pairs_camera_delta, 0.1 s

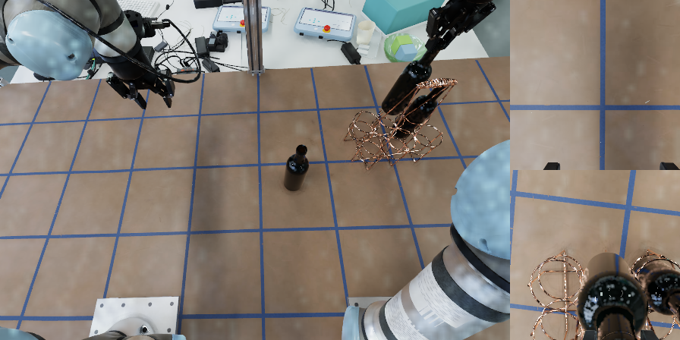R 445 -307 577, 4 41 91, 99 -16 3, 30. L -250 -167 599, 5 41 91, 100 -4 -4, 63. Camera 792, -5 -41 -91

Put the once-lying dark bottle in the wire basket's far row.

R: position x=+4 y=+7 z=-2 rotation rx=+0.1 ry=+0.0 rz=+0.0 grip=-30 | L: position x=+0 y=+0 z=+0 grip=+1
